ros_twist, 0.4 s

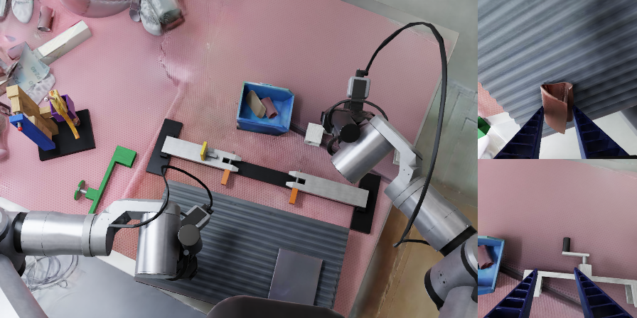R 610 -173 116, 65 2 -76, 1 -100 -2, 53. L 221 168 82, 0 -1 -100, -52 -86 1, 41. Camera 137 17 1105, 31 4 -95, 13 -99 0

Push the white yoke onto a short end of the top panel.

right_twist: {linear: {x: 0.008, y: -0.127, z: -0.024}, angular: {x: -0.03, y: 0.17, z: -0.23}}
right_gripper: {position: 0.053}
left_twist: {linear: {x: 0.001, y: 0.001, z: 0.000}, angular: {x: 0.00, y: 0.00, z: 0.00}}
left_gripper: {position: 0.000}
